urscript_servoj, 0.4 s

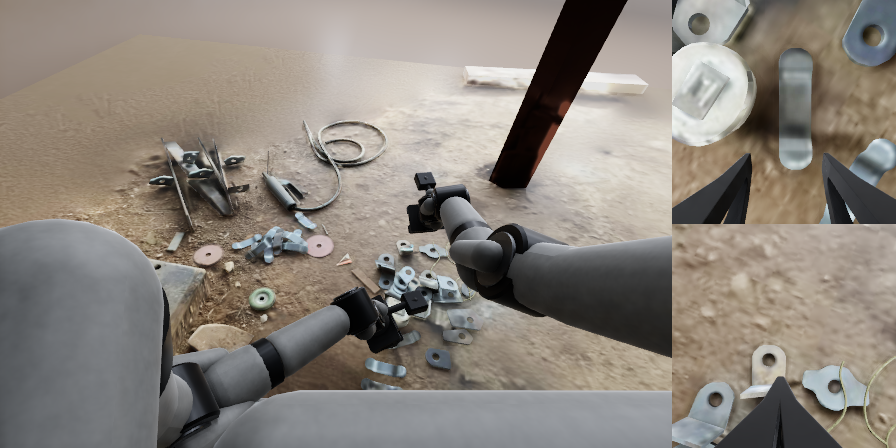R joints -29 -16 25 -41 -31 33 -15, 679 -164 119, 57 7 -82, 13 -99 0, 0. L joints -6 16 -53 -91 -17 48 -32, 404 -64 40, 13 -40 -91, -96 -30 0, 45. Torso joints 20. Base. Camera 65 59 744, 70 -1 -72, 0 -100 1
servoj([-0.5059, -0.2783, 0.4300, -0.7194, -0.5427, 0.5794, -0.2635]) # right
rq_move(255) # right
servoj([-0.1134, 0.2865, -0.9222, -1.5929, -0.2991, 0.8337, -0.5506]) # left
rq_move(128) # left
set_torso([0.020])
set_base([0.000, 0.000, 0.0000])

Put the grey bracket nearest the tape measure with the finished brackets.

servoj([-0.1133, 0.2613, -0.9257, -1.5619, -0.3106, 0.8261, -0.5506]) # left
rq_move(124) # left
set_base([0.000, 0.000, 0.0004])
